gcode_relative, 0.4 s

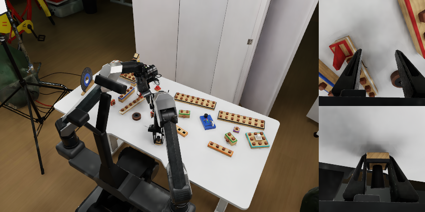R 222 -90 20, -30 -13 -95, 38 -93 1, 31. L 429 122 56, 15 -11 -98, -52 -86 2, 56. Camera -457 -517 1042, 61 38 -69, 53 -85 0

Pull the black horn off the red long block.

T1 G91 G1 X0.3 Y0.1 Z-3.0 A0.0 B0.0 C0.0 S0.0
T2 G91 G1 X0.0 Y0.0 Z-0.3 A0.0 B0.0 C0.0 S57.2
